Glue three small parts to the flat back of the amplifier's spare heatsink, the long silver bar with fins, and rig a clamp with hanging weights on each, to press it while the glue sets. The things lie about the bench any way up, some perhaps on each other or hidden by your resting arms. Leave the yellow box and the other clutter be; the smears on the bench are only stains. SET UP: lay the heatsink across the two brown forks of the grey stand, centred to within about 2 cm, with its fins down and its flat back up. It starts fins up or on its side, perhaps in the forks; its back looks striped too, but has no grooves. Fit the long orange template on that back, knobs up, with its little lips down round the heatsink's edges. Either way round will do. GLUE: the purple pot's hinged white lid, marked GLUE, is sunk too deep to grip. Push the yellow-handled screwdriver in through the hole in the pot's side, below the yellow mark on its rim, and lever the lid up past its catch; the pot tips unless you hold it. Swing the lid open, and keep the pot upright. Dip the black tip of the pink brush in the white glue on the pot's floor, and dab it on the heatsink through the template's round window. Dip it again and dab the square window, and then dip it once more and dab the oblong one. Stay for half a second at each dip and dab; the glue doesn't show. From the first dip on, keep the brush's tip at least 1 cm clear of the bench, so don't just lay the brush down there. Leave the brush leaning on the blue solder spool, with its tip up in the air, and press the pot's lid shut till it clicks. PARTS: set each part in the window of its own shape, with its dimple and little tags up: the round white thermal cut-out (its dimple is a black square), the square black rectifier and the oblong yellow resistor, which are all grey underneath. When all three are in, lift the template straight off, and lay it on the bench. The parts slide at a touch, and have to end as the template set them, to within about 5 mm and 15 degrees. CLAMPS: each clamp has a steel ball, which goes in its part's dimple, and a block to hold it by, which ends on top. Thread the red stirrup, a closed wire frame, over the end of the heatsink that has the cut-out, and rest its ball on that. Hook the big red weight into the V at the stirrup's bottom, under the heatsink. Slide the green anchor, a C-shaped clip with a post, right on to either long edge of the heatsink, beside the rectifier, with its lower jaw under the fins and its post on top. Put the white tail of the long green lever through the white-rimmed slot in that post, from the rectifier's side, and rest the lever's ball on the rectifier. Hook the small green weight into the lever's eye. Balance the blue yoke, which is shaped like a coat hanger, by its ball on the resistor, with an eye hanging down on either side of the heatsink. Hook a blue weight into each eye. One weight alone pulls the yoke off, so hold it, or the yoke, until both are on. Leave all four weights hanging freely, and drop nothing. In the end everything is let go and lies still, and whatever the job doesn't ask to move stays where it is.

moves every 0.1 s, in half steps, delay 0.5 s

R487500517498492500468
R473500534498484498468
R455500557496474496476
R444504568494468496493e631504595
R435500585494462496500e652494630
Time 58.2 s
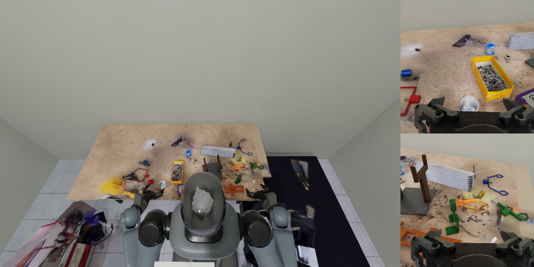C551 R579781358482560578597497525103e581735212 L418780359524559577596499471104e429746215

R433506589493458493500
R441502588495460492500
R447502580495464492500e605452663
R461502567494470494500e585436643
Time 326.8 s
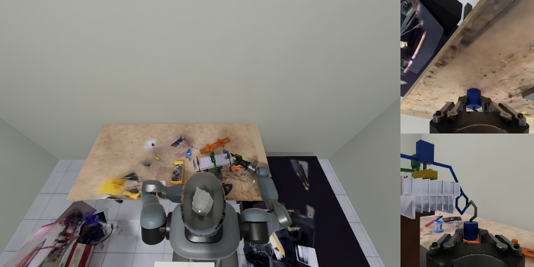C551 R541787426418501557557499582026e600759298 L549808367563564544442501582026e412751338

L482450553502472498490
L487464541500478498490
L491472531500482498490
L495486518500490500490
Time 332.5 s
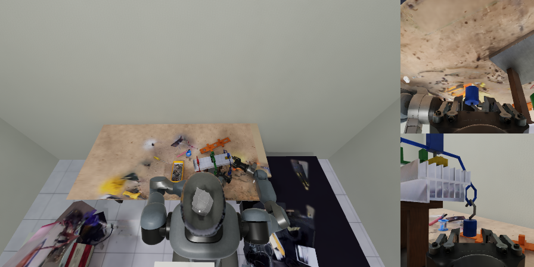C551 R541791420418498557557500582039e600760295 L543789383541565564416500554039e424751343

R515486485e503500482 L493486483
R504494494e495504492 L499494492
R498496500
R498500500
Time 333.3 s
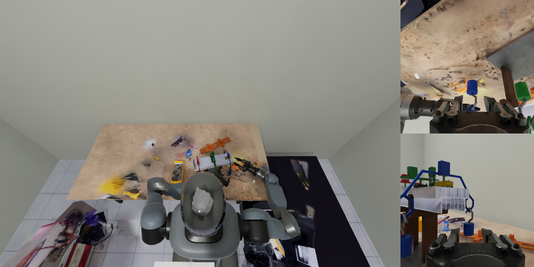C551 R554786412418498557557500582039e606756287 L538780375542565564416501554039e421751342

hold
hold
hold
hold
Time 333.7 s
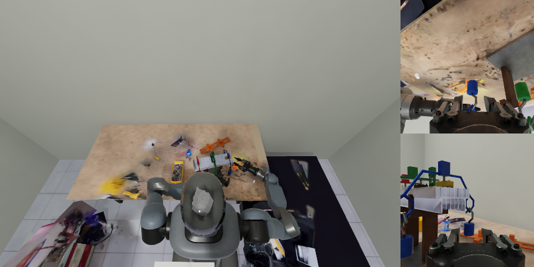C551 R554786412418498557557500582039e606757287 L538780375542565564416501554039e421751342

hold
hold
hold
hold
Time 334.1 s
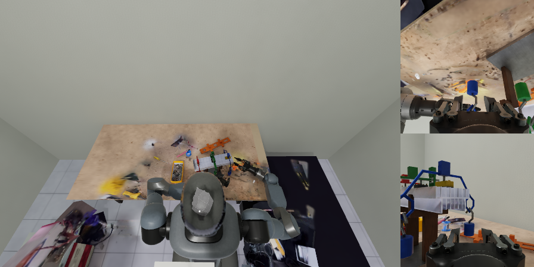C551 R554786412418498557557500582039e606757287 L538780375542565564416501554039e421751342

done
